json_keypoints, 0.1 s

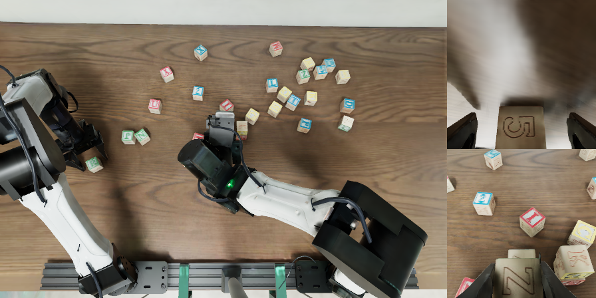R 346 30 111, 86 -1 -51, -2 -100 -2, 30. L 289 374 17, -43 -24 -87, 49 -87 0, 64. Camera 62 34 787, 32 -2 -95, 0 -100 2
{"right": {"points": [242.8, 30.4, 172.3, 346.6, 54.5, 111.8, 345.8, 5.0, 110.9]}, "left": {"points": [340.8, 403.2, 121.1, 309.7, 337.5, 16.8, 268.1, 410.8, 17.1]}}

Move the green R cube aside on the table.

{"right": {"points": [261.7, 27.1, 170.3, 365.5, 42.4, 109.8, 364.8, 8.8, 109.4]}, "left": {"points": [340.7, 403.2, 121.1, 309.9, 337.0, 16.6, 267.6, 411.5, 17.1]}}
